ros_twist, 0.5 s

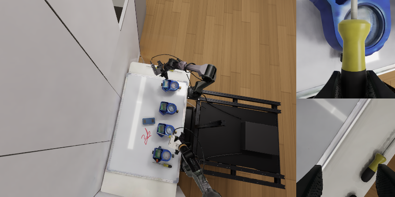R 333 -396 171, 32 -9 -94, 57 -78 26, 46. L 133 120 184, 21 -39 -90, -10 -92 38, 21. Camera 342 119 1288, 4 -24 -97, -99 -16 0

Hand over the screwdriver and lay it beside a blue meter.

right_twist: {linear: {x: 0.025, y: -0.108, z: -0.085}, angular: {x: 0.18, y: 0.21, z: -0.60}}
right_gripper: {position: 0.046}
left_twist: {linear: {x: -0.014, y: 0.046, z: -0.094}, angular: {x: 0.24, y: -0.06, z: 0.15}}
left_gripper: {position: 0.000}
